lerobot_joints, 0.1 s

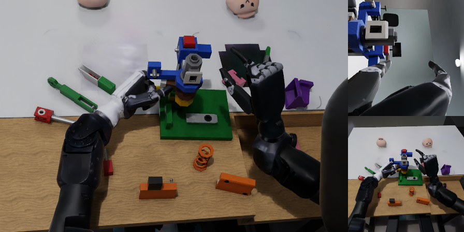R joints -39 -20 52 10 -41 10 -61, 492 -31 263, 75 65 10, -9 -4 99, 58, tips -3 86 171, -6 161 186, -16 93 120, -33 96 122, -55 97 120. L joints -34 14 -4 27 -27 6 -33, 527 65 155, -14 -95 27, 99 -15 -2, 16, tips 0 115 157, 0 155 167, 8 104 106, 27 105 107, 46 109 110. Camera 3 195 849, 53 -16 -83, -9 -99 13
{"right_j1.pos": -39.0, "right_j2.pos": -20.3, "right_j3.pos": 51.8, "right_j4.pos": 9.7, "right_j5.pos": -41.2, "right_j6.pos": 10.4, "right_j7.pos": -61.3, "right_grip.pos": 67, "right_thumb_x.pos": -3.1, "right_thumb_y.pos": 86.4, "right_thumb_z.pos": 170.8, "right_index_x.pos": -5.5, "right_index_y.pos": 161.3, "right_index_z.pos": 185.8, "right_middle_x.pos": -15.5, "right_middle_y.pos": 93.1, "right_middle_z.pos": 120.0, "right_ring_x.pos": -33.3, "right_ring_y.pos": 95.6, "right_ring_z.pos": 122.2, "right_little_x.pos": -54.8, "right_little_y.pos": 96.7, "right_little_z.pos": 119.6, "left_j1.pos": -34.3, "left_j2.pos": 14.5, "left_j3.pos": -4.2, "left_j4.pos": 26.9, "left_j5.pos": -27.4, "left_j6.pos": 6.2, "left_j7.pos": -32.8, "left_grip.pos": 18, "left_thumb_x.pos": 0.0, "left_thumb_y.pos": 114.5, "left_thumb_z.pos": 156.8, "left_index_x.pos": -0.1, "left_index_y.pos": 155.3, "left_index_z.pos": 167.2, "left_middle_x.pos": 8.4, "left_middle_y.pos": 103.7, "left_middle_z.pos": 106.2, "left_ring_x.pos": 27.1, "left_ring_y.pos": 104.8, "left_ring_z.pos": 106.9, "left_little_x.pos": 45.7, "left_little_y.pos": 109.1, "left_little_z.pos": 109.5}

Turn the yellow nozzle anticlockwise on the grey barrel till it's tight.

{"right_j1.pos": -36.6, "right_j2.pos": -17.8, "right_j3.pos": 51.2, "right_j4.pos": 6.7, "right_j5.pos": -28.2, "right_j6.pos": 11.6, "right_j7.pos": -61.5, "right_grip.pos": 74, "right_thumb_x.pos": -3.1, "right_thumb_y.pos": 86.6, "right_thumb_z.pos": 170.7, "right_index_x.pos": -5.5, "right_index_y.pos": 160.9, "right_index_z.pos": 185.8, "right_middle_x.pos": -15.5, "right_middle_y.pos": 93.1, "right_middle_z.pos": 120.0, "right_ring_x.pos": -33.3, "right_ring_y.pos": 95.6, "right_ring_z.pos": 122.2, "right_little_x.pos": -54.8, "right_little_y.pos": 96.7, "right_little_z.pos": 119.6, "left_j1.pos": -34.4, "left_j2.pos": 14.2, "left_j3.pos": -4.3, "left_j4.pos": 27.0, "left_j5.pos": -27.4, "left_j6.pos": 5.8, "left_j7.pos": -32.9, "left_grip.pos": 0, "left_thumb_x.pos": -0.1, "left_thumb_y.pos": 114.0, "left_thumb_z.pos": 157.0, "left_index_x.pos": -0.1, "left_index_y.pos": 155.7, "left_index_z.pos": 167.3, "left_middle_x.pos": 8.4, "left_middle_y.pos": 103.7, "left_middle_z.pos": 106.2, "left_ring_x.pos": 27.1, "left_ring_y.pos": 104.8, "left_ring_z.pos": 106.9, "left_little_x.pos": 45.7, "left_little_y.pos": 109.1, "left_little_z.pos": 109.5}
